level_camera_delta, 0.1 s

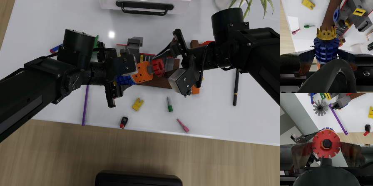R 57 500 199, -82 57 4, 45 69 -56, 55. L -39 547 186, 63 75 20, -18 -11 98, 56. Camera 773, 0 97 24, 100 0 0

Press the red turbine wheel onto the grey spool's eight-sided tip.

R493505497499500500459 L500500500500500500459
